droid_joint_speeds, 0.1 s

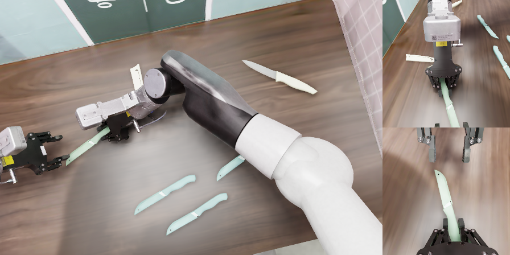R joints 58 -6 -71 -33 15 6 58, 444 181 14, -13 70 -70, 98 19 1, 18. L joints -31 60 39 -76 -22 3 -72, 418 277 77, 12 -70 -71, -99 -16 0, 40. Camera 260 9 951, 15 -4 -99, -23 -97 0

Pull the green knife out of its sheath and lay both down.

[0.03, 0.00, 0.02, 0.02, 0.04, -0.02, 0.05, 1.00, -0.03, 0.00, 0.03, 0.01, -0.01, 0.00, -0.01, 0.43]
